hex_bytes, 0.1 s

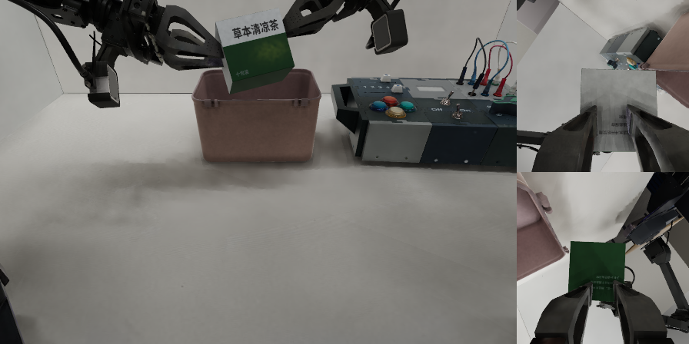R 35 92 454, -81 43 -40, 14 -52 -84, 24. L -63 114 423, 94 34 -5, -17 58 80, 24. Camera 327, -1 59 81, 100 1 0

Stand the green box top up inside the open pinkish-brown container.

7D57BA7D88468A1799A717C28488097C38C3873A4F
